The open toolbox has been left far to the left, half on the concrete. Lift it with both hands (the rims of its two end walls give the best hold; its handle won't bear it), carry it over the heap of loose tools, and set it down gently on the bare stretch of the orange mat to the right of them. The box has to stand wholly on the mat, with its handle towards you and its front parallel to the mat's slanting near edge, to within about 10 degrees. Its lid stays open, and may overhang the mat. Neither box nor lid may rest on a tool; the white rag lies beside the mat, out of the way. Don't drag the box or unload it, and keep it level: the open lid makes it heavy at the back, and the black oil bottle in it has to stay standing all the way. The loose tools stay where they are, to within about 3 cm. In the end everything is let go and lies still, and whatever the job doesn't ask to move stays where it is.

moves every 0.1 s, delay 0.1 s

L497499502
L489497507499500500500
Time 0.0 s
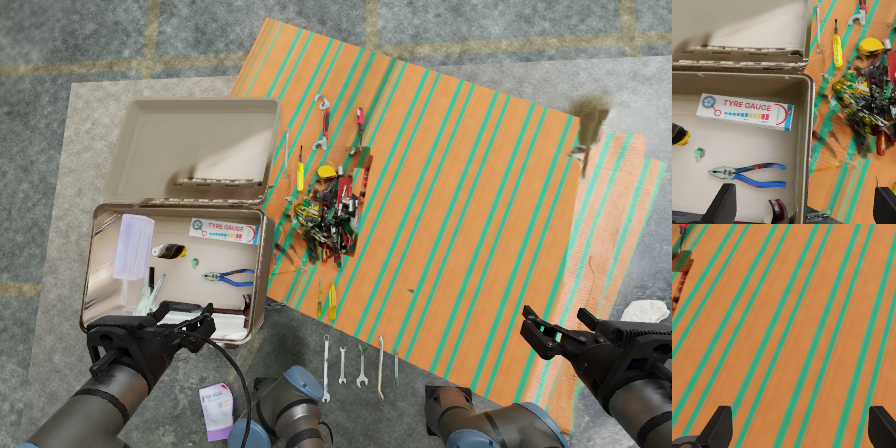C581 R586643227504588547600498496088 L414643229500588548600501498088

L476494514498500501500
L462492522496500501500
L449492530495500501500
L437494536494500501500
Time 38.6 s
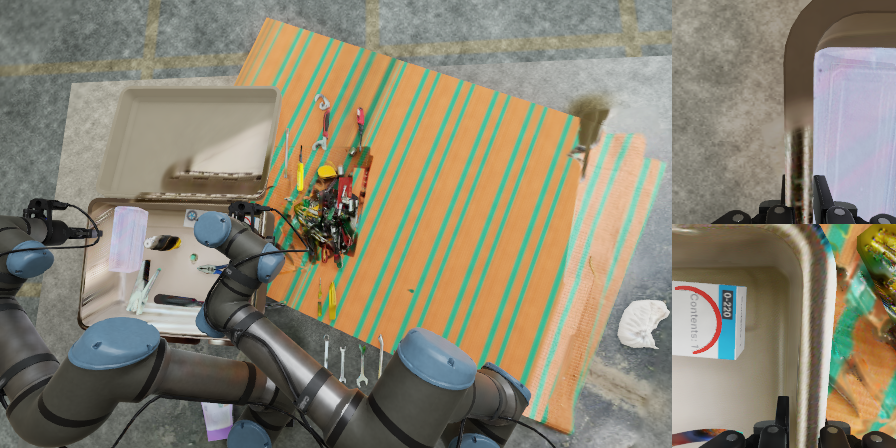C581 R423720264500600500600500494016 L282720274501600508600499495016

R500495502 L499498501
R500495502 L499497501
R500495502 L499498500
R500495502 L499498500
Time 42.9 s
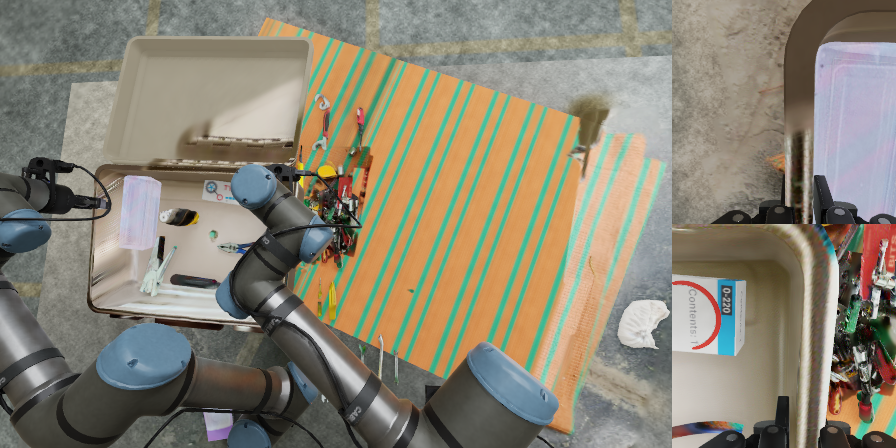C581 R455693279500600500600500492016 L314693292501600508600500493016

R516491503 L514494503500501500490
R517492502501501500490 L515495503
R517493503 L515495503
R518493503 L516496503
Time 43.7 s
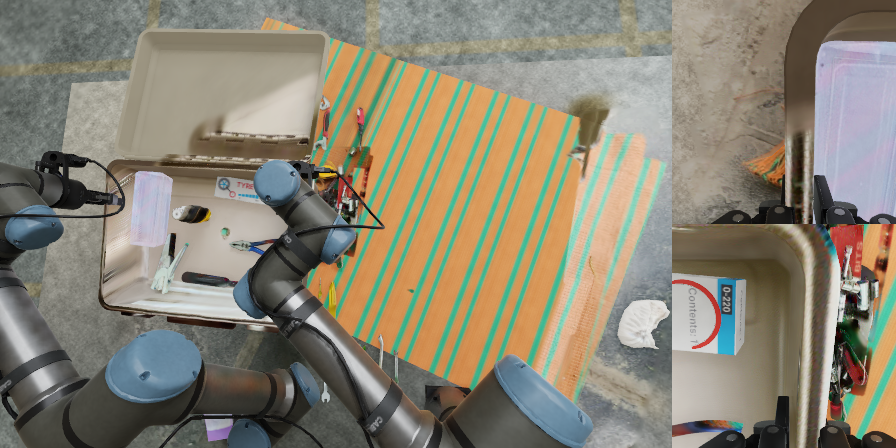C581 R466691279500600500600500492016 L325691294501600508600499492016

R518495502 L516498503
R518496502501501500490 L515498503
R517495502 L515498502
R517496502 L515498502
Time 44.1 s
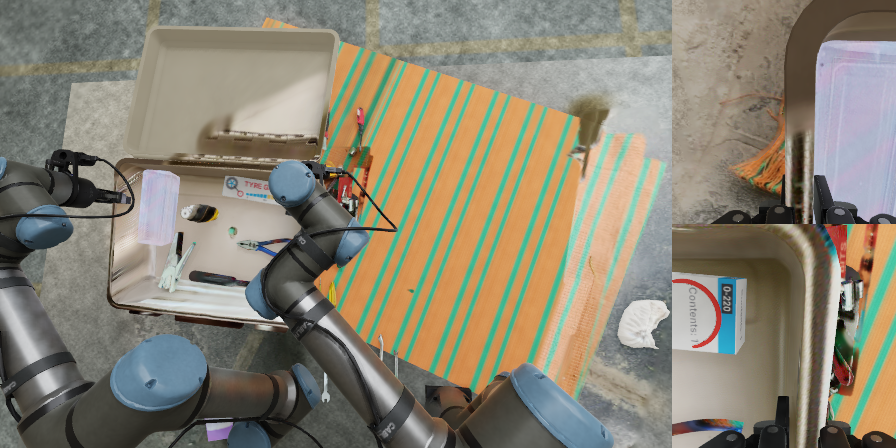C581 R472691279500600500600500491016 L331691295502600508600499491016

R517496502500501500490 L515498502500501501490
R518496501 L516499502
R518496501 L516499502
R518496500501501501490 L516499502
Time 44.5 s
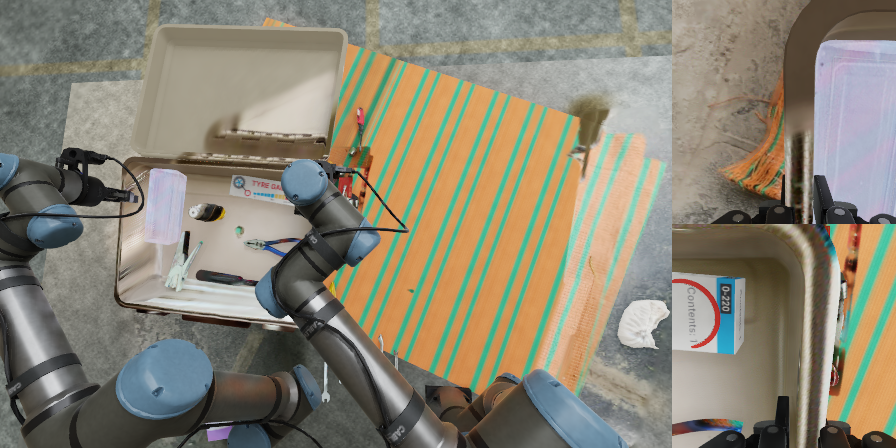C581 R478691279500600499599500490016 L337691295501600508599500490016

R516496501 L514498502
R517495501 L514498502500501500490
R517495501 L515498501
R518496500501501500490 L516499501
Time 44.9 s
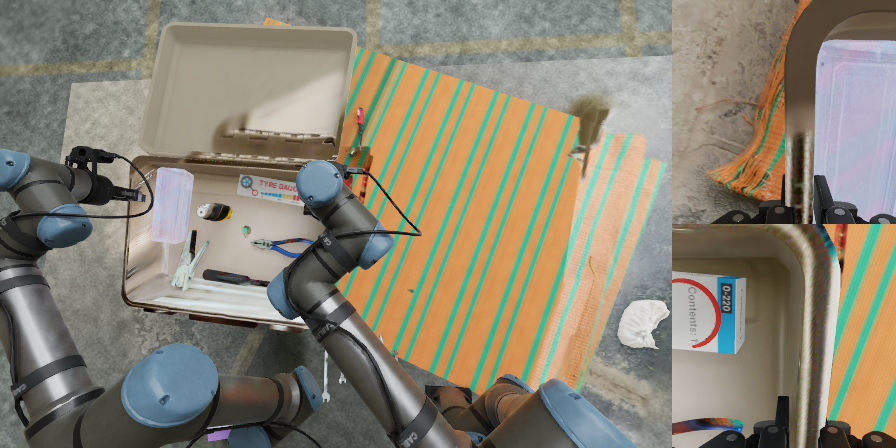C581 R483691278500600500599500489016 L343690296501600508599499489016

R518497500 L516499501
R518496501 L516499502
R517496501 L515499502501501501490
R517496500501501500490 L515499501
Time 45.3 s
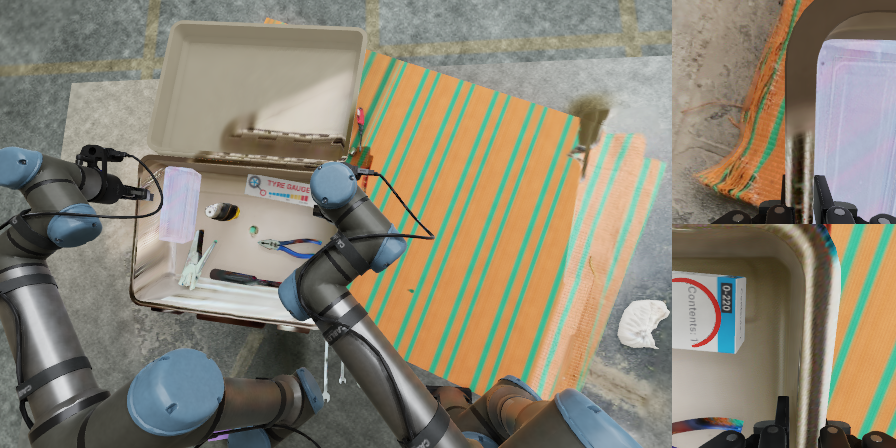C581 R489691277500600500599500489016 L349691296502600508599499489016

R517496500 L515498501
R518496500 L516498501
R518496500501501500490 L516499501500501500490
R518497500 L516499501
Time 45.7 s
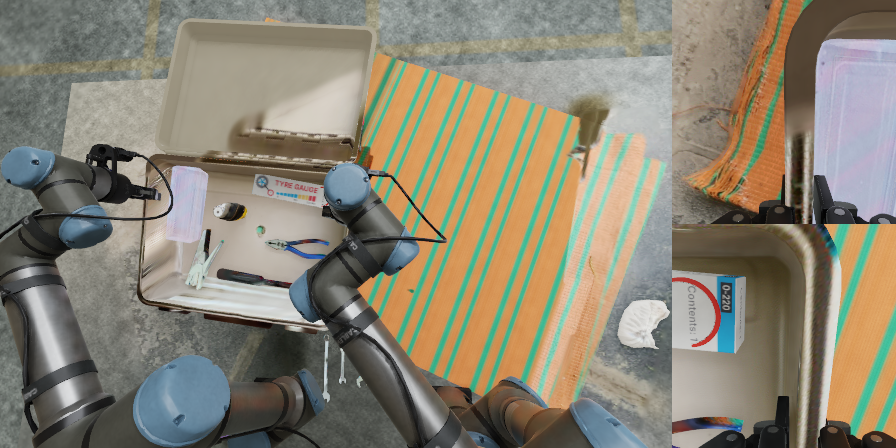C581 R495691277500600500599500488016 L355690297501600508599500488016

R517496500501502500490 L515499501
R517496500 L515499501
R517496499 L515499501
R518497500 L516499501500501500490
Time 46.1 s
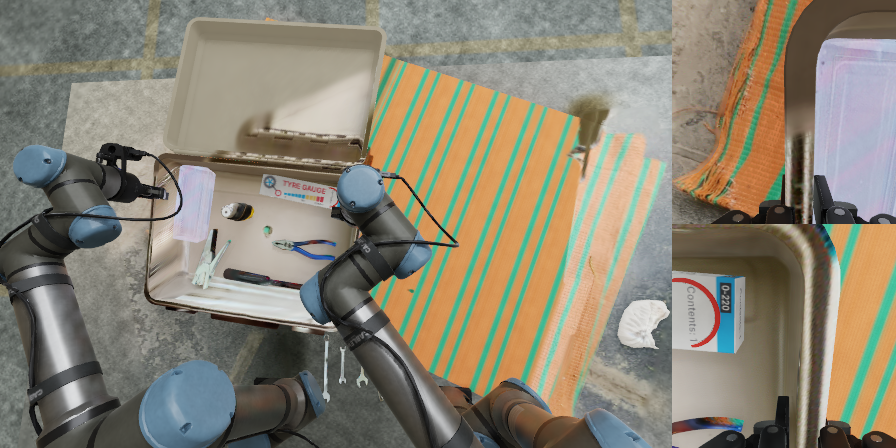C581 R500691276500600500599500486016 L360691297501600508599500487016

R518497500 L516499501
R518497500500501501490 L516499501
R518496499 L516499500
R517496499 L515499501
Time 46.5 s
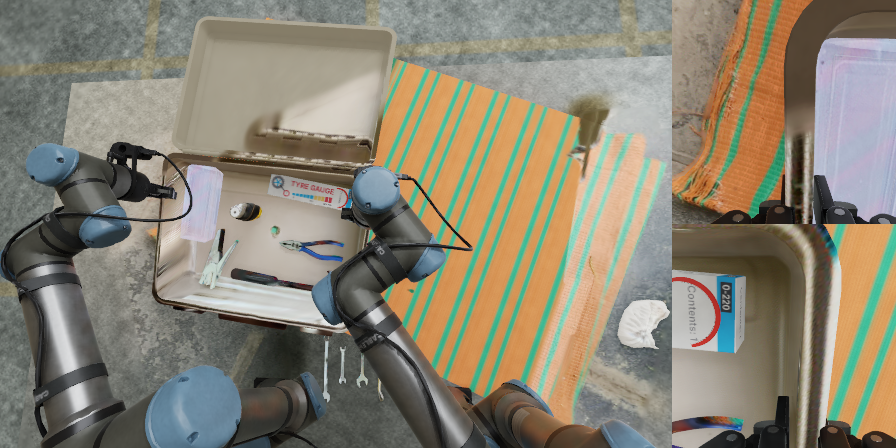C581 R506691275500600500599500486016 L366691297502600508599499486016

R517497499 L515499500501501501490
R517497499501501500490 L515499501
R518497499 L516499500
R518496499 L516499501
